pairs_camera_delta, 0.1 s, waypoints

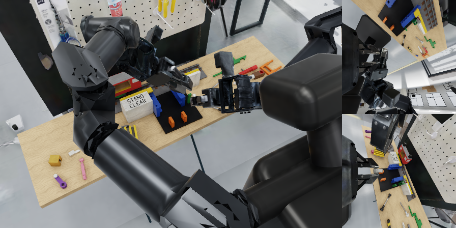R 84 -39 977, -52 8 85, 85 -4 52, 19. L 44 -83 921, 77 40 50, 62 -26 -74, 24. Camera 1080, 0 -56 -83

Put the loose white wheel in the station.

R: position x=+5 y=-1 z=-22 rotation rx=+7.8 ry=-8.5 rz=-6.7 grip=-19 | L: position x=-1 y=+0 z=+1 rotation rx=+0.0 ry=-0.1 rz=+0.0 grip=+1
